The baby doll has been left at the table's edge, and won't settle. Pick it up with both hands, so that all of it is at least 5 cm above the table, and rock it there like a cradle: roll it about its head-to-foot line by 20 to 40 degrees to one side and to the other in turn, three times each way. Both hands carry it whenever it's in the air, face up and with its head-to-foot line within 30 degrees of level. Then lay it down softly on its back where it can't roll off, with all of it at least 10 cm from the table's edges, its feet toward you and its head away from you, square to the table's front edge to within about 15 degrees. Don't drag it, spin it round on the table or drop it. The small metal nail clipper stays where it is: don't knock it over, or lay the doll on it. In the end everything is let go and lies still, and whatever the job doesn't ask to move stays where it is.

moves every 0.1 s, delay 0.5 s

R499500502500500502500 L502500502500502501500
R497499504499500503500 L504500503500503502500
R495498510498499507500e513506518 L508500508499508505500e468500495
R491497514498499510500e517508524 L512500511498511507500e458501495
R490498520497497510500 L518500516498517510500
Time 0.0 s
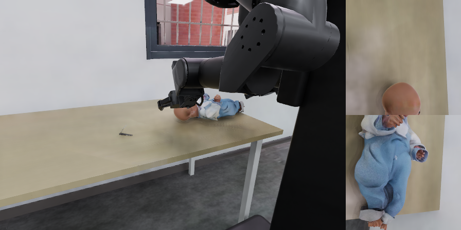C519 R598559492453557567582502557107e665497386 L498559442476559577596501529107e538496324

R486497523495497511500 L521500519498520512500
R484495530494495510500e505521539 L525500522497526515500
R480494531493493509500e507522549 L528499525496530518500
R480494533494491503500 L529498526497531519500
R479495531493490500500 L529496527498532519500
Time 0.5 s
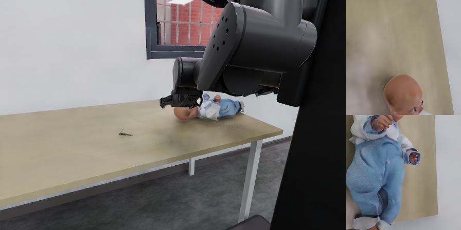C519 R594558496444553564580514558107e668500393 L501559445480558579598510517107e527496323

R479494531493488497500 L527497526497532520500
R479494530493487494500 L525497525497532521500
R479494529494485492500 L525496525497533521500
R479495527494484491500 L523496524497533522500
R480495526494483489500 L521496524497532523500
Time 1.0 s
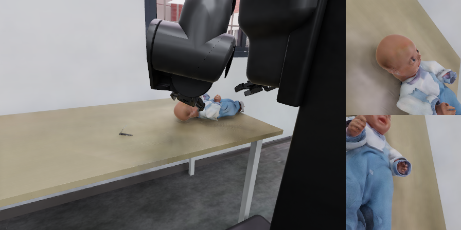C519 R585558508430554548570534563107e669510414 L515559456502561579587539468107e503500332

R480495525495483488500 L522496524497532523500
R481496525496482487500 L521495524498532523500
R482498522496481487500 L521495525498532524500
R483498522497482488500 L520496524498532525500
R484499521497482489500 L521495525498532525500
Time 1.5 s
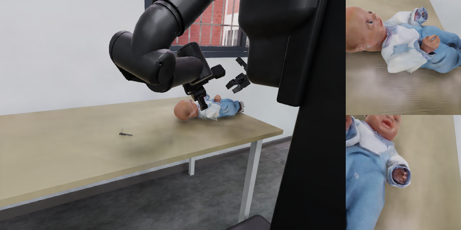C519 R575558519430569518556537574107e664514448 L529559466521572566534558426107e482505355

R486500520497482491500e469458549 L520494524498532526500
R488500521498483492500e467461540 L521493524499532526500
R491501521499484495500 L521494524499531527500
R487500518499484498500 L520494523499531528500
R490502515499487502500 L520494522500530527500
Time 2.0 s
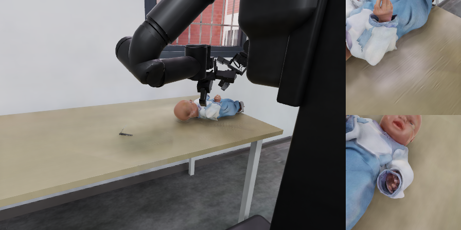C519 R566559527445583488536536586107e652502482 L541559474520586546460551423107e477508381

R491502514499489505500 L519494521500528526500
R496504512498493507500 L517495517499524522500
R495503510498495508500 L515496515500521519500
R497503508499496507500 L511497512500517516500
R497502506499497507500 L509498509500514513500e516480529
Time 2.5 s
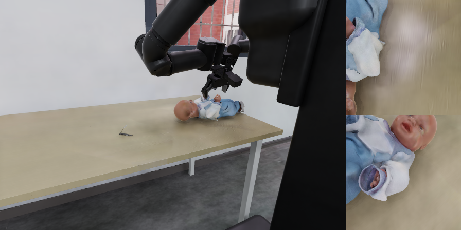C519 R559560535457585469511539591107e637487498 L551558483499593536409513462107e484505412

R498501504499499505500 L505498507500509508500e509482521
R500502502499500503500 L502498506501505506500
L501499503501502503500
hold
hold
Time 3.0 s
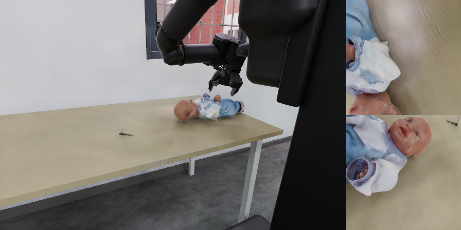C519 R556561540451578461494542591107e630486499 L558557489480590538402479500107e495498433

hold
hold
hold
hold
R497505498500500500495 L498506503500500500495
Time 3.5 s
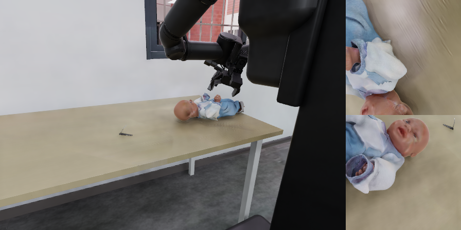C519 R556561541448575460491542590107e628487498 L560557491477588540404472506107e498494438

R494511495500500500495 L497513506499500500495
R488520490 L493523510
R484526487 L492529513
R483526485 L491530511
R485524486 L492528510
R489519490 L494522507
R492515492 L496516505
R496509496 L498510503
R498505497 L499506501
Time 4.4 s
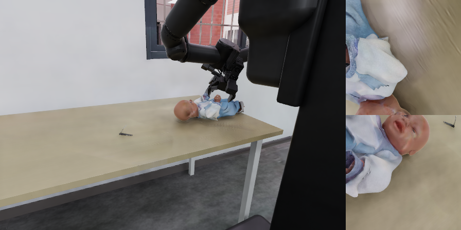C519 R550569537447575460491542590102e623490496 L557566496477589540404472506102e499494439

R500503500500500500460 L500503500500500500460
R500502500500500500460 L501501499500500500460
R501501501500500499460 L500501499500500500460
R501501501501500499460 L502501499500500499460
R500502500501500499460 L501501500500500499460
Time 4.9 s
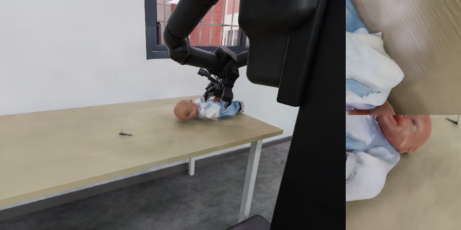C519 R545577532447575459491543590102e616493494 L555575500477589540404472506102e502495439

R500502499501499499460 L501501500500500499460
R500502499501499500460 L501501500500500499460
R500502499500500500460 L501501500500500499460
hold
hold
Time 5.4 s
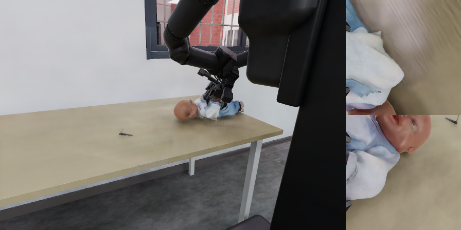C519 R545577533447575459491543590072e615493493 L554575500476588540404471506069e502495439

hold
hold
hold
hold
hold
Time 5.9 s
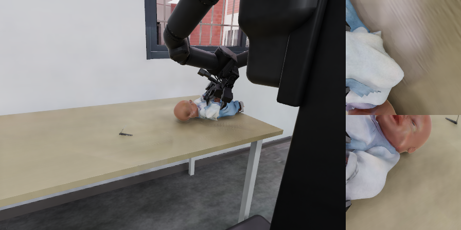C519 R545577533447575459491543590071e615493494 L554575500476588540404471506068e502495439

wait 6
R500498499 L501498500
R500494499 L501494500
R500487499 L502486500
R500480500 L502479502
R499476502 L501474505
R498475502501501501490 L499473506502501499490
R499476503501503501490 L497474508502503500490
R499476503501504501490 L495476509502505500490
R500480502501506501490 L493478508502507499490
R500482501500508501490 L491480508502508499490
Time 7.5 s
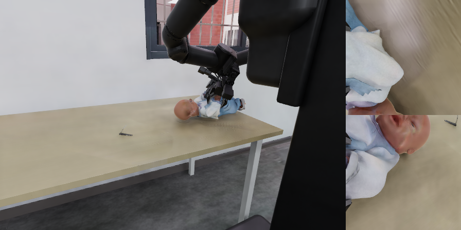C519 R546572532448575459492543590068e621492495 L554571498476589539404472507067e500494439

R500484501499510502490 L490482509502510499490
R500485502500511502490 L488482509502512499490
R501487502500513502490 L486484510502514500490
R502488501500515502490 L484485511502516500490e483484498
R503489500499517502490 L484486511502517500490e483484497
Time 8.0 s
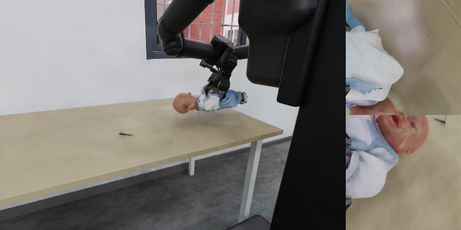C519 R547563533445576466501542591067e630491496 L552562498480589541406472516066e495489440

R502490500499517502490 L484487512502516499490
R502491500499517502490 L485488513502517499490
R502492499499517502490 L484489513502517500490
R502493498499517503490 L485489514502518500490
R501493497500518503490 L486490514502518500490
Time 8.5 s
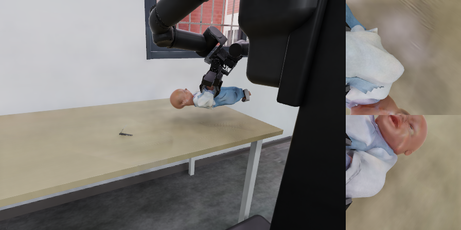C519 R550558536438577484528541587066e639495492 L544557501494589544415472544065e486480439

R501494496499516502490 L488491514502516500490
R501495496499515503490 L490492513502515499490
R500495497500513503490 L492492514502514499490
R499496496499511503490 L494492512502512499490
R499496496499509502490e502507488 L497493511502509499490
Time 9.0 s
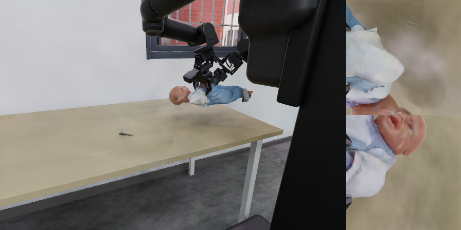C519 R553556537436577506556540573065e642506481 L536555505509590544434473570065e478471438

R498495497500507502490e507503492 L498493510502507499490
R498495498500504502490 L500493508502505499490
R497496497500502501490 L501494507502504499490
R496496498 L502494506502502499490
R496495499e505498502 L503494505
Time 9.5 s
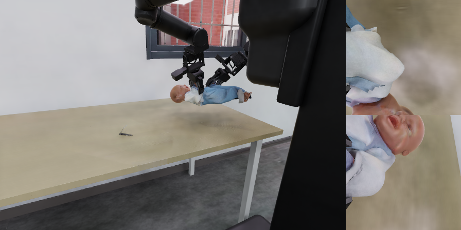C519 R555556536439576521571541557064e640515470 L532555509520590540452473583064e474463437

R496495499e505498503 L504494505
R496495499 L503494505
R496495499 L503493506
R496495499 L503494505
R496495499 L503494505
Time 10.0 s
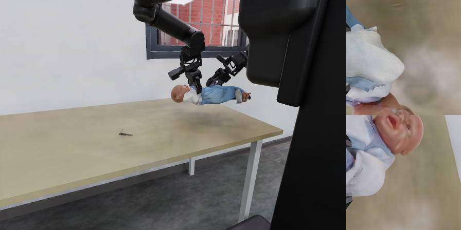C519 R555556536440576524574541553063e641516467 L531555510522589539456473586064e473462436

R496495499 L503494505
R496496499 L503494505
R496497498 L504495504
R497498498 L504496504
R497498498 L504496504
R497498498 L504496503
R497498498 L504496503
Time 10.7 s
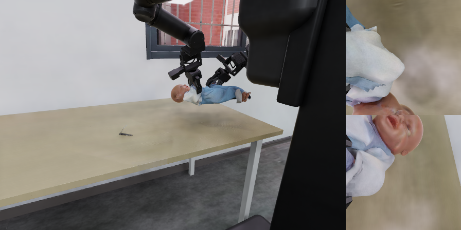C519 R555555536440576525574541553063e642515468 L531554510522589539456473586064e473462436

R497498498 L504496504
R497498498 L504496504
R497498498 L504496503
R497498498 L504496503
R497498498 L504496504
R497498497 L504496503
R499495501503500500490 L506496507504501498490
R502493504505500499490 L508496510506501497490
R507488510509499497490 L514498516511501495490
R511484514513499495490 L518498521514501494490
R513478516517499494490 L520496524517500492490
R513475517519499494490e523490505 L522495526520500491490
R512476514518498494490e523490505 L521495524519500492490
R510478511517497494490 L520494521517500493490
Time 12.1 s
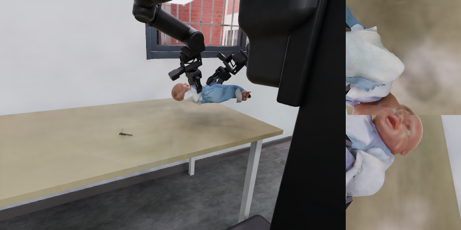C519 R557553539442576530575536555063e643515468 L532554513524586545456468584064e473463436

R506485506513498496490 L515494515513500495490
R504491502509498498490 L512495509510499497490
R500501497503498502490 L507497501504500500490
R497507493498499504490 L502497496499500503490
R492515486491499507490 L495497487493501506490
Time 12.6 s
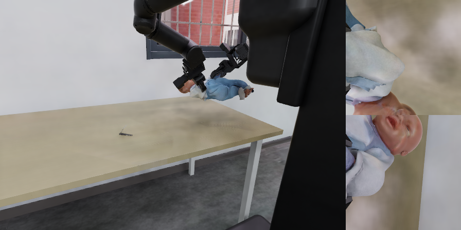C519 R564541549450569553578508563063e652511470 L540552526533564569451449570063e474472433

R487520482486499510490 L490495481488501509490
R482524475482500513490 L485492475484501512490
R479524471479500515490 L482488473482501514490
R475522466477500518490 L481483471479501516490
R473519464476500519490 L480478472478502517490
